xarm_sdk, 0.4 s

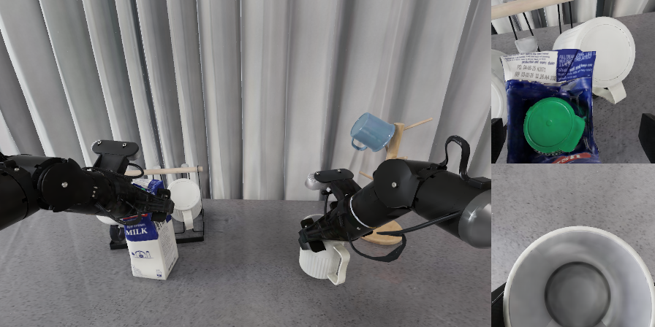R 516 -155 116, 55 25 -80, 40 -92 -1, 80. L 533 188 174, 77 -15 -62, -19 -98 0, 99. Camera 113 -7 433, 92 0 -39, 0 -100 0
right.set_servo_cartesian([515.6, -154.6, 116.5, -179.3, -37.0, 23.2])
right.set_gripper_position(684)
left.set_servo_cartesian([533.2, 188.3, 174.1, -179.7, -51.9, -11.1])
left.set_gripper_position(844)

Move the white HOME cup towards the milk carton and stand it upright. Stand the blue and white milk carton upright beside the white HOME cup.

right.set_gripper_position(606)
left.set_servo_cartesian([545.0, 193.0, 147.3, -179.7, -51.9, -11.0])
left.set_gripper_position(848)
